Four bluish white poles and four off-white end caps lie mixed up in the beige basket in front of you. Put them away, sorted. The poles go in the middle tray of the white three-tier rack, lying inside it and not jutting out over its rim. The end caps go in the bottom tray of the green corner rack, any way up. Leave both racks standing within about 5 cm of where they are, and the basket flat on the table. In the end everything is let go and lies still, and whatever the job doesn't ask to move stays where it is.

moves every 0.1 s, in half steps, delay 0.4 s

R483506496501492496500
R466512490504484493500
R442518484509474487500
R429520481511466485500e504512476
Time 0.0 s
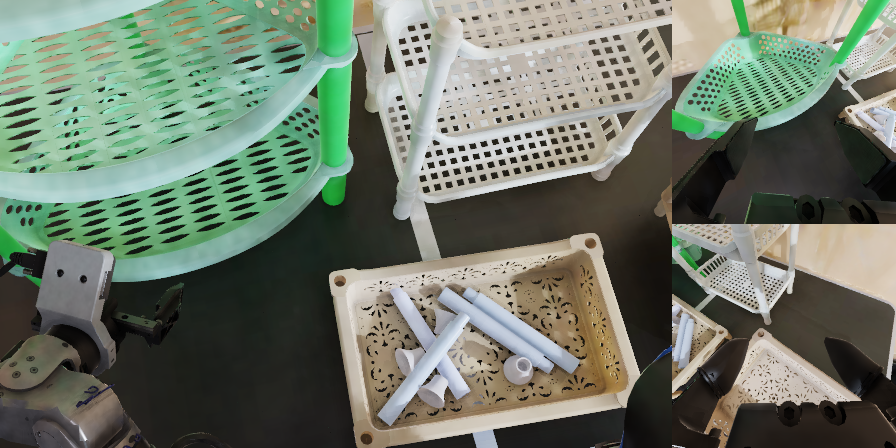C568 R618664338446561558574502567082e625650273 L455666301526558577596493473082e476650241

R420518477512462482500e507504478
R415518474512458482500
R436508483510470491500
R439512480510470491500
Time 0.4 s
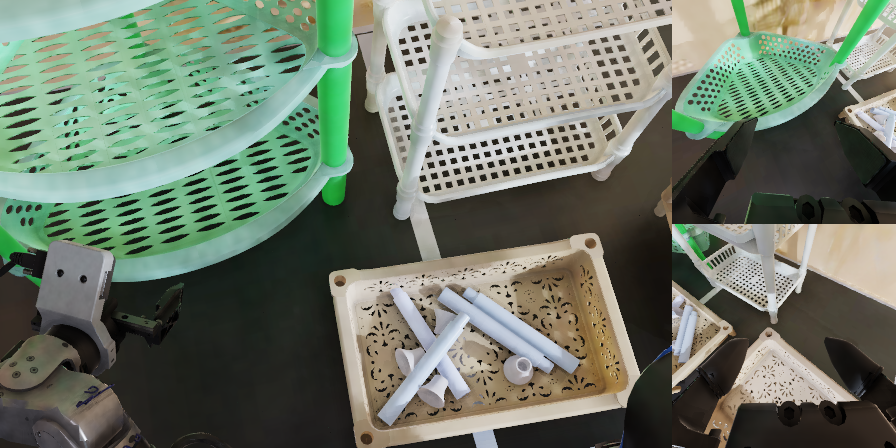C568 R611668336444563554566496575082e625652272 L455666301526558577596493473082e476650241

R434516476510468489500
R448512480508474490500e502498493
R447512478507472488500e505494497
R439516472509468487500
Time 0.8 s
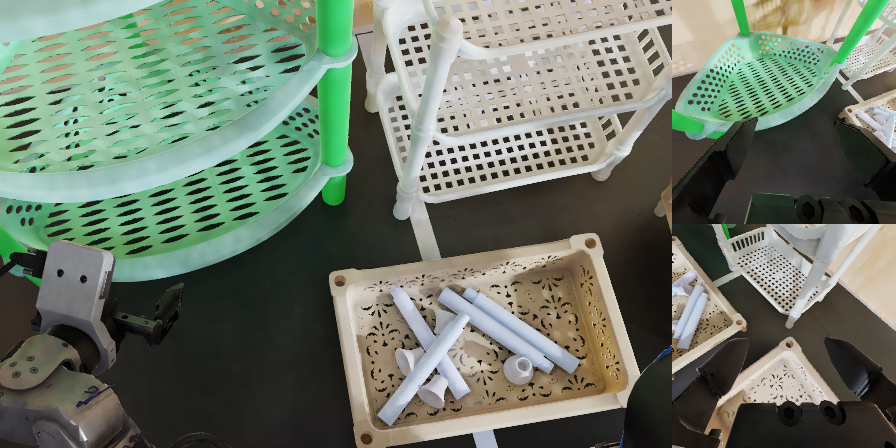C568 R600671332440566545550487586082e626653269 L455666301526558577596493473082e476650241

R423518464511458487500
R424518462511458487500
R426520461513458484490
R426518461513458484490
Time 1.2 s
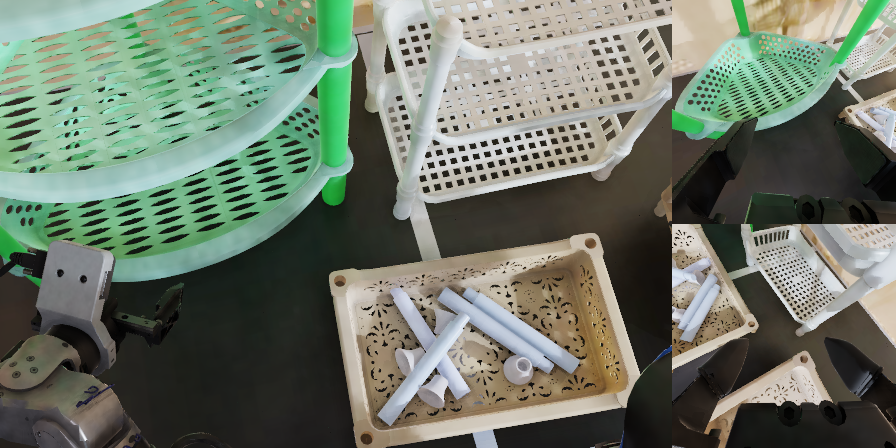C568 R590674328437569537532480592082e626653269 L455666301526558577596493473082e476650241

R427518457513458484487
R428518454513458486492
R432518451513458486489
R434518451513458486493
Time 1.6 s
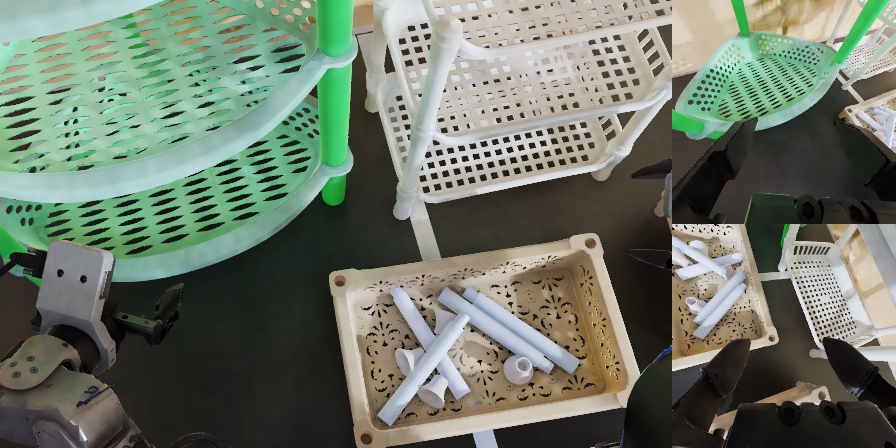C568 R577677321436572525506472596073e625654270 L455666301526558577596493473082e476650241

R433518449511458487489
R435518446511458487492
R437520446511458487488
R438522444511458485491
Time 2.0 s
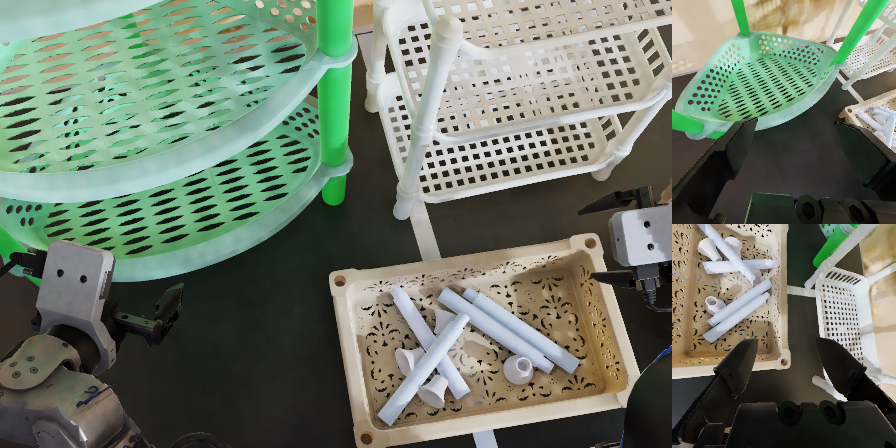C568 R566680314437576515480466592059e623654274 L455666301526558577596493473082e476650241

R438524442511458487487
R443526444511460487491
R463520460506474490495
R467518467506478492500
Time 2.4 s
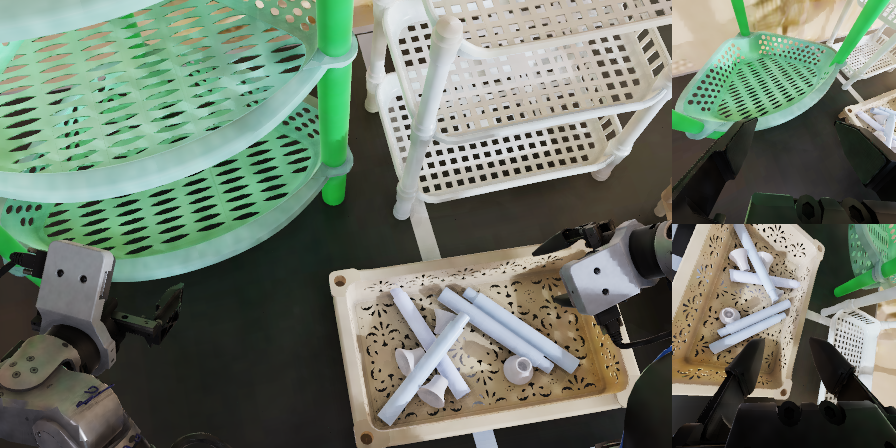C568 R555682305441580505455462581044e618655279 L455666301526558577596493473082e476650241

R470516472507480494500
R466514473507478494500
R477512481505484495500
R480512485503488497500
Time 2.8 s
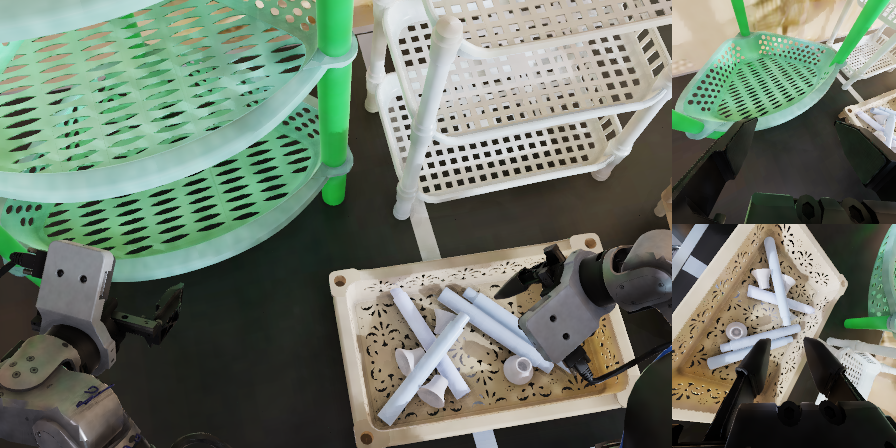C568 R547686298446584498439462569035e612657284 L455666301526558577596493473082e476650241

R485512489503492497500
R483510492504492499500e485496512
R483508492504492499500e485496514
R483508492502492500500
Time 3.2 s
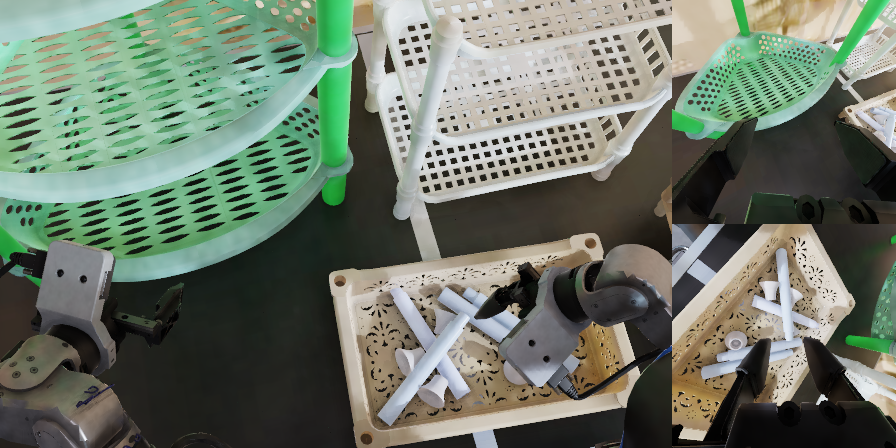C568 R543688294449586495431462561035e608658286 L455666301526558577596493473082e476650241

R482510488500492500500
R484506494502494500500
R488502495
R492498500
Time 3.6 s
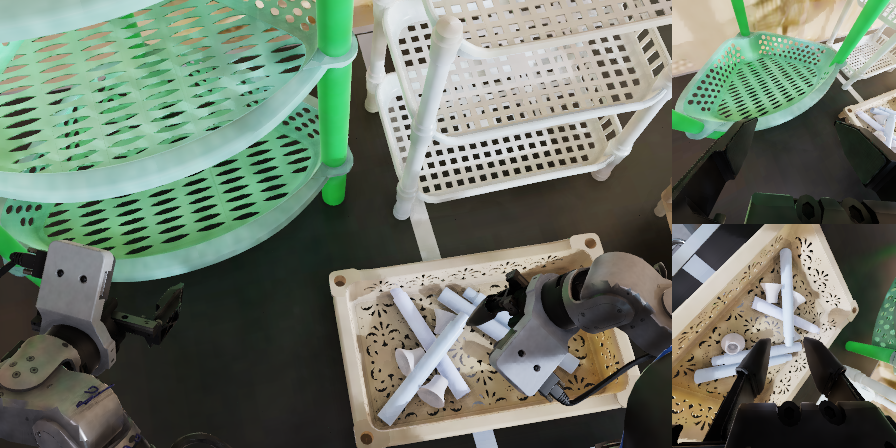C568 R541690293450587495427462557035e607658288 L455666301526558577596493473082e476650241

R494496500
R494496500
R494496500
R494496500
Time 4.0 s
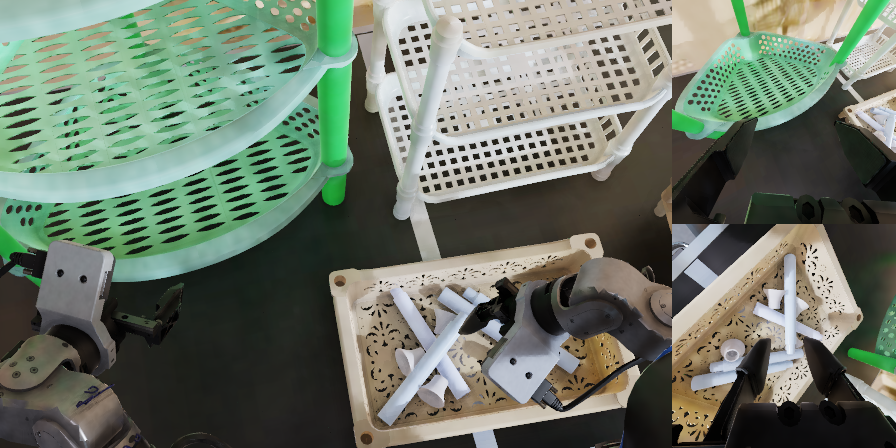C568 R540691292451587494426462555035e605658288 L455666301526558577596493473082e476650241

R494494500
R494494500
R494496500
R494496500
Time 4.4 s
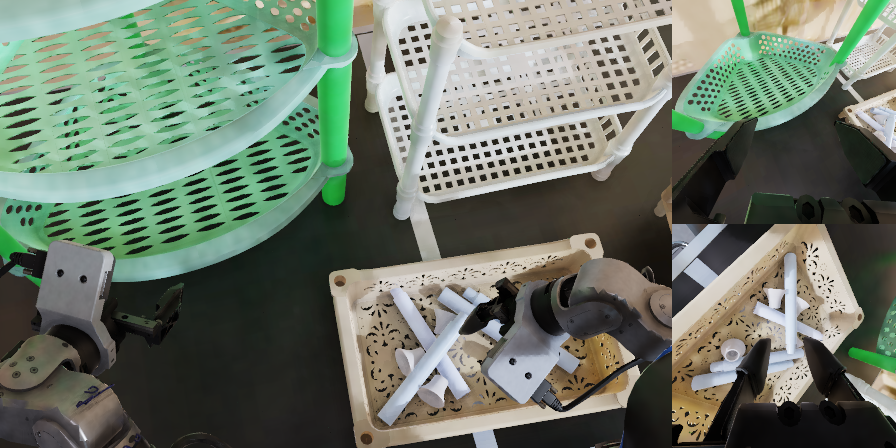C568 R540691292452587494426463556035e605659288 L455666301526559577596493473082e476650241

R494494500
R494494500
R494496500
R483514504499496502500
R469532508497492503500
R467544508497492503500
R471544507499494502500
R475540506 Le495488489
R476538504 Le495486487
R480530503 L515502502498506500500
R484524502 L528506503499510502500
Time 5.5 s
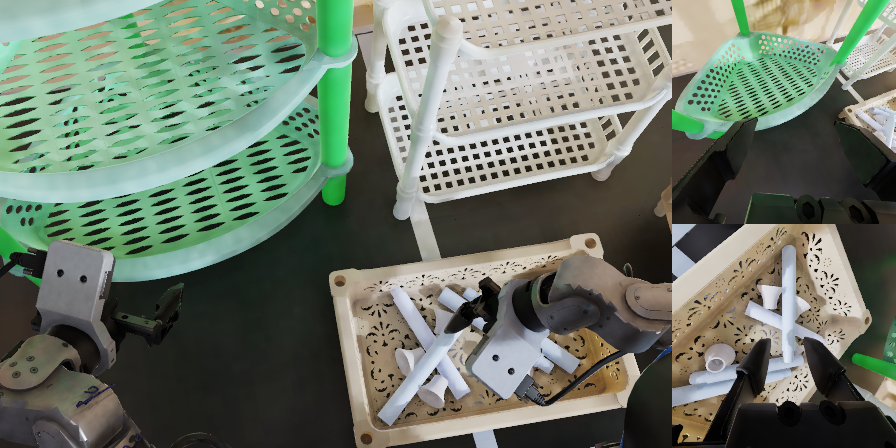C568 R536698294451587492425463554035e602660288 L455666301526559577596493473082e475649240

R488512501500498502464 L544510501495516505500
R491502498500498502464 L552514501493520506500
R491496498500498502479 L564518500490524509500
R493496496500498502484 L570522499488526509500
